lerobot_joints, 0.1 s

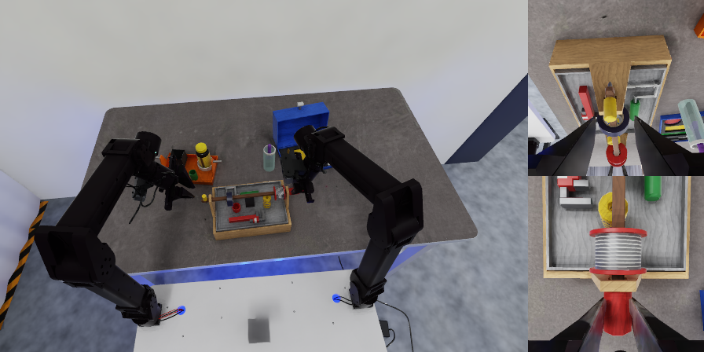R joints 20 99 83 -67 -17 -72, 308 -140 131, -1 31 -95, 100 5 1, 21. L joints -7 93 82 -71 31 -100, 300 171 177, 3 -53 -85, 100 2 2, 31. Camera -127 -16 881, 55 -4 -83, -8 -100 -1
{"right_j1.pos": 19.8, "right_j2.pos": 98.9, "right_j3.pos": 83.0, "right_j4.pos": -66.5, "right_j5.pos": -16.6, "right_j6.pos": -71.8, "right_grip.pos": 24, "left_j1.pos": -7.4, "left_j2.pos": 92.6, "left_j3.pos": 81.7, "left_j4.pos": -71.4, "left_j5.pos": 31.3, "left_j6.pos": -100.3, "left_grip.pos": 36}

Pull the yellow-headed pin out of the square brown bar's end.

{"right_j1.pos": 19.8, "right_j2.pos": 98.9, "right_j3.pos": 83.0, "right_j4.pos": -66.5, "right_j5.pos": -16.6, "right_j6.pos": -71.8, "right_grip.pos": 0, "left_j1.pos": -6.6, "left_j2.pos": 90.9, "left_j3.pos": 80.0, "left_j4.pos": -71.3, "left_j5.pos": 34.0, "left_j6.pos": -101.7, "left_grip.pos": 35}
